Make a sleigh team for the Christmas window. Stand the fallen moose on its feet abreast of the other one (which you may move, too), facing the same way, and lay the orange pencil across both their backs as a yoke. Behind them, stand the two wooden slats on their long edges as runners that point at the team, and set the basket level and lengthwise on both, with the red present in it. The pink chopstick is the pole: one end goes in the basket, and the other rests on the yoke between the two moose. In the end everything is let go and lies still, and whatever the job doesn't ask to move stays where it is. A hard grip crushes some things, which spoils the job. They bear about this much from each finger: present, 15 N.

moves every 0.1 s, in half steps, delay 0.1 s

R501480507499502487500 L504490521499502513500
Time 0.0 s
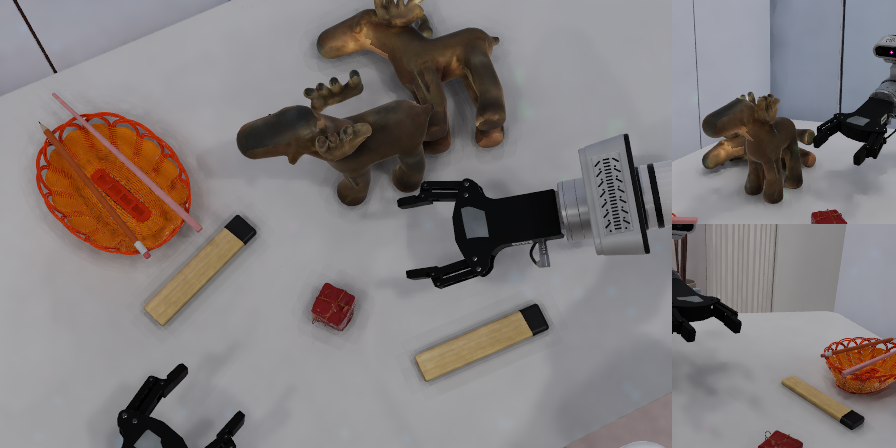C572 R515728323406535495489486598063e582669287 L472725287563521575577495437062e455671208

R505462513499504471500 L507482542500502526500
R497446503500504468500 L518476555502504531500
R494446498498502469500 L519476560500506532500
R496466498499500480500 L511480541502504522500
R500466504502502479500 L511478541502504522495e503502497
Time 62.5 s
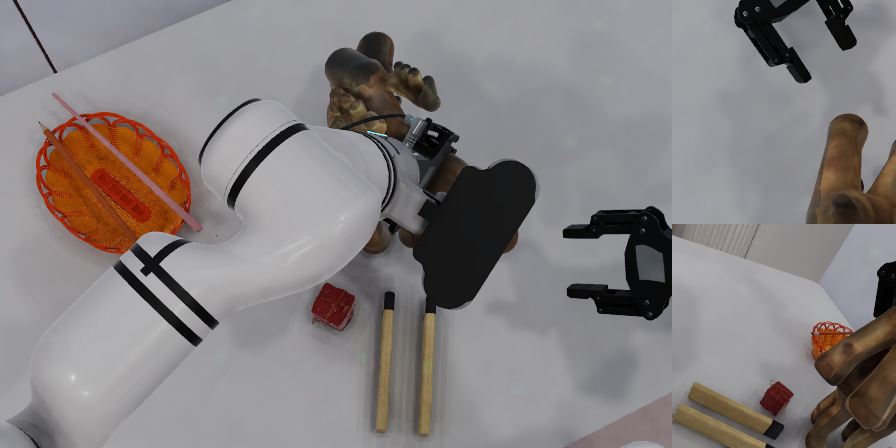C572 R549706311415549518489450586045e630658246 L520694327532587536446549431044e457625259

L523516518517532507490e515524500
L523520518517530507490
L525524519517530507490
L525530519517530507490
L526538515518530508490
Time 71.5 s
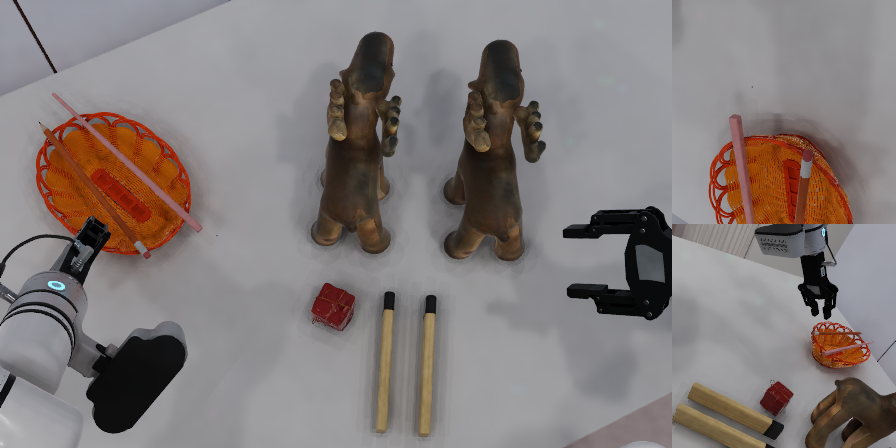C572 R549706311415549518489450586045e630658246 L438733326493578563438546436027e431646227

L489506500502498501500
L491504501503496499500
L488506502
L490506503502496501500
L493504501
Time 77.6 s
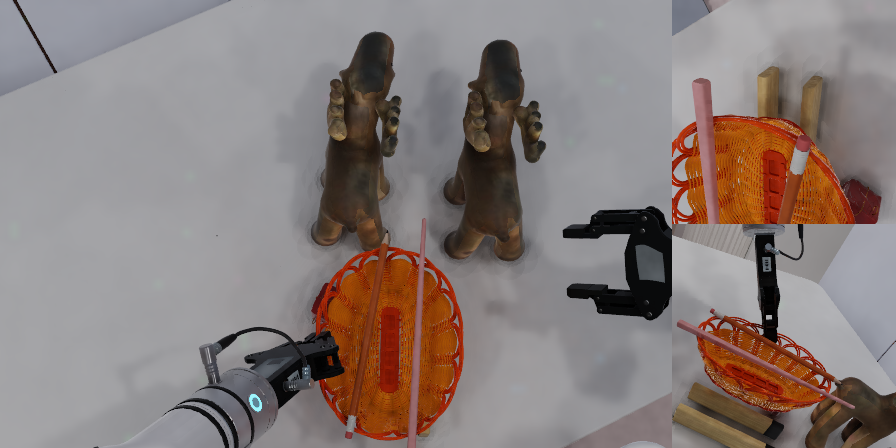C572 R549706311415549518489450586045e630658246 L498726299541577549411546501004e428642224

L513508501
L510508502500502500500
L513506501500504500500
L513506501502506501500
L512506503
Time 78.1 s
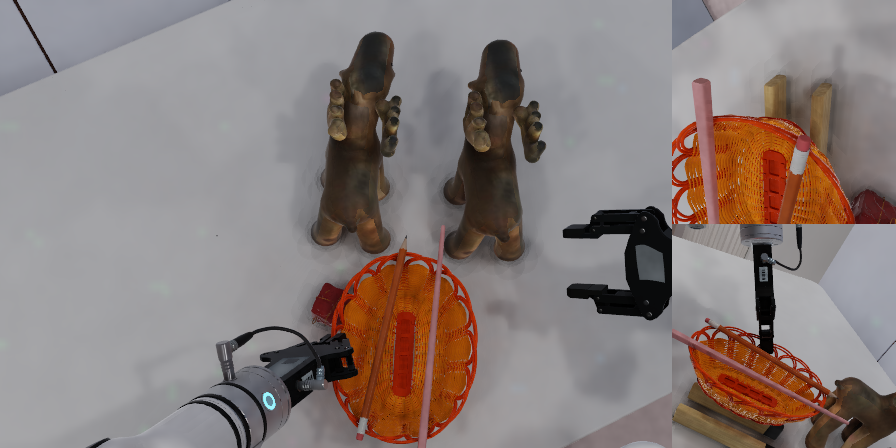C572 R549706311415549518489450586045e630658246 L501729299543577548412547505004e429643226

L513508501500504500500
L509506499
L504500502
hold
hold
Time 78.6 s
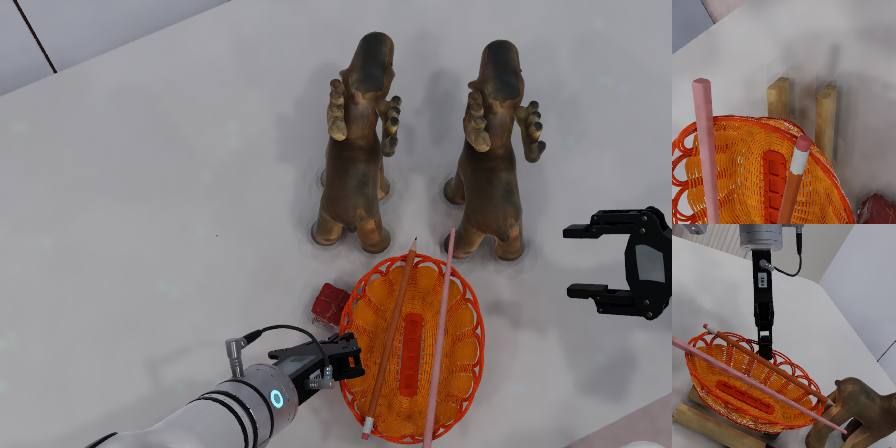C572 R549706311415549518489450586045e630658246 L503730299544577547412547506004e430643227

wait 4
L502510501498496506500
L503518499494494508500
L506518496495494507500
L503516499
L503514499
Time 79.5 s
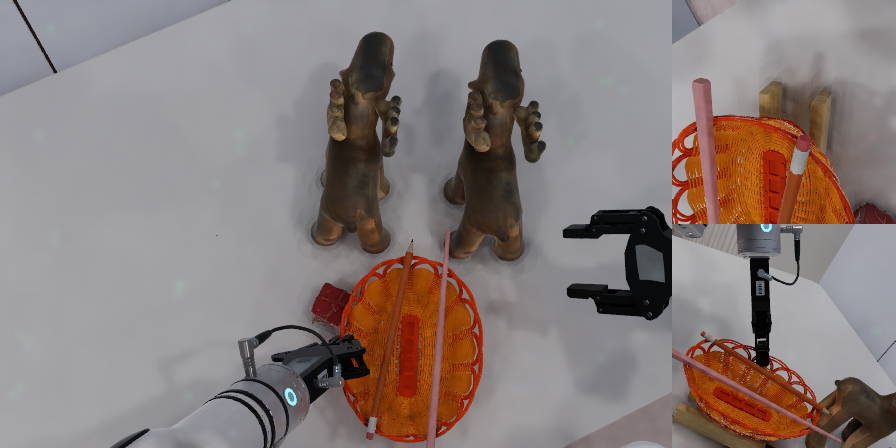C572 R549706311415549518489450586045e630658246 L503733299538580546409542502004e433647228

L498514499
L501510498
L501508498
L500510500
L498508499500500500520
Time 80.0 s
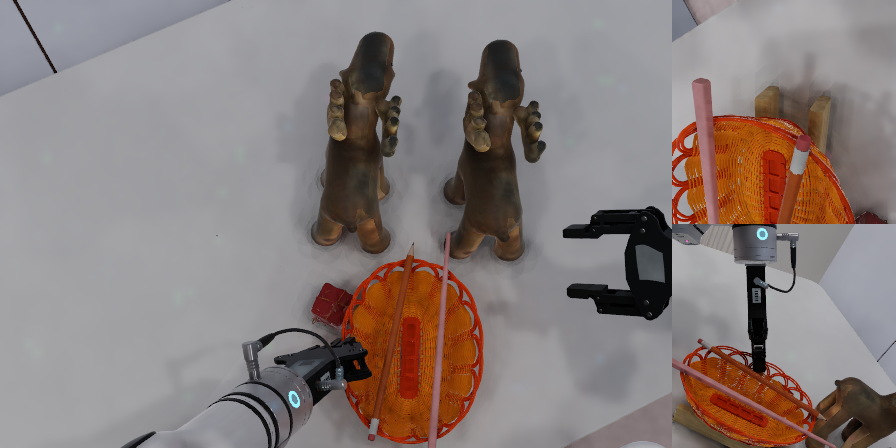C572 R549706311415549518489450586045e630658246 L503735299538580547409542502004e434648228

L501504498498500499520
L501502498498500499513
hold
hold
hold
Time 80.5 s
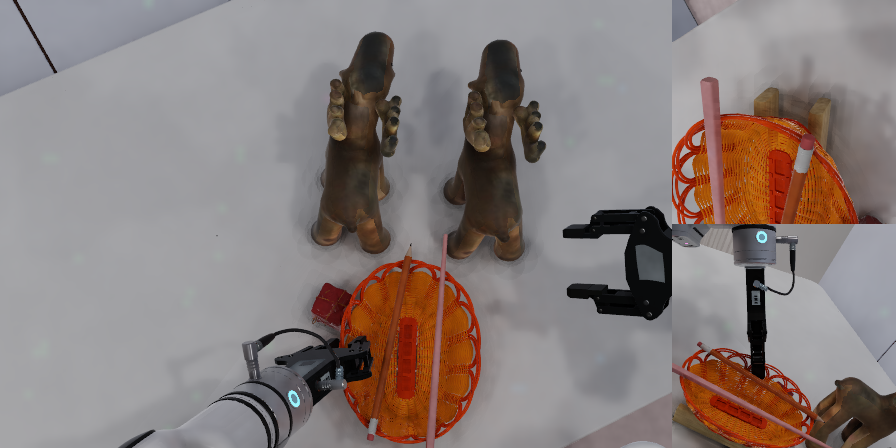C572 R549706311415549518489450586045e630658247 L503736299539580546410543502022e433647227

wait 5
R486506497505494489500 L491484490
R471512492510486476500 L484470481
R466512494513482473495 L473456476
R468512498513482473495 L464448472
R478508500510486480500 L467460480
R477508499510484480494 L451486488495500502500
